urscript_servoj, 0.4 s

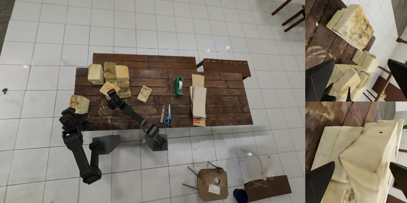R joints 47 122 88 -1 8 -84, 421 158 117, 66 50 -56, 46 33 83, 86. L joints 21 52 62 -54 0 -104, 244 351 255, 66 25 -71, 56 46 69, 86. Camera 112 -21 1135, 24 -15 -96, -4 -99 15
servoj([0.8202, 2.1254, 1.5331, -0.0120, 0.1375, -1.4604]) # right
rq_move(0) # right
servoj([0.3705, 0.9132, 1.0770, -0.9465, 0.0029, -1.8086]) # left
rq_move(0) # left

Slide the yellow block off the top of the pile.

servoj([0.8506, 2.0693, 1.4309, 0.0029, 0.1568, -1.4533]) # right
rq_move(1) # right
